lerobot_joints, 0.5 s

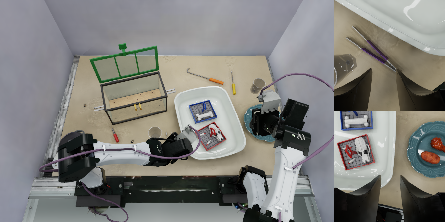R joints -22 45 56 -61 -25 -26, 198 -322 221, 70 16 -70, 23 -97 1, 31. L joints -76 90 52 -22 -26 -17, 148 -6 69, 54 -33 -77, -71 -67 -22, 38. Camera -150 22 976, 47 0 -88, -1 -100 0
{"right_j1.pos": -22.3, "right_j2.pos": 45.2, "right_j3.pos": 56.2, "right_j4.pos": -60.9, "right_j5.pos": -24.8, "right_j6.pos": -26.1, "right_grip.pos": 35, "left_j1.pos": -75.9, "left_j2.pos": 90.1, "left_j3.pos": 52.3, "left_j4.pos": -21.8, "left_j5.pos": -26.2, "left_j6.pos": -17.1, "left_grip.pos": 43}

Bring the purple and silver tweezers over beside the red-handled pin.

{"right_j1.pos": -22.3, "right_j2.pos": 45.2, "right_j3.pos": 56.2, "right_j4.pos": -60.9, "right_j5.pos": -24.8, "right_j6.pos": -26.1, "right_grip.pos": 36, "left_j1.pos": -78.9, "left_j2.pos": 101.6, "left_j3.pos": 64.0, "left_j4.pos": -38.9, "left_j5.pos": -45.1, "left_j6.pos": -67.8, "left_grip.pos": 50}
